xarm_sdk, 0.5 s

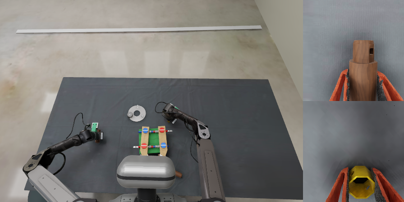R 567 -142 14, 12 -12 -98, -70 -71 0, 26. L 445 368 36, 34 0 -94, 0 -100 0, 29. Camera 52 -24 1212, 50 1 -87, -1 -100 -2
right.set_servo_cartesian([567.1, -141.8, 13.6, 179.9, -10.0, -44.7])
right.set_gripper_position(221)
left.set_servo_cartesian([444.6, 368.1, 36.0, -179.8, -19.7, -0.3])
left.set_gripper_position(248)

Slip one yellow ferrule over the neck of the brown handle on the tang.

right.set_servo_cartesian([567.1, -141.4, 13.6, 179.8, -9.9, -44.7])
right.set_gripper_position(0)
left.set_servo_cartesian([436.7, 349.6, 56.9, -183.4, -20.9, -3.6])
left.set_gripper_position(0)
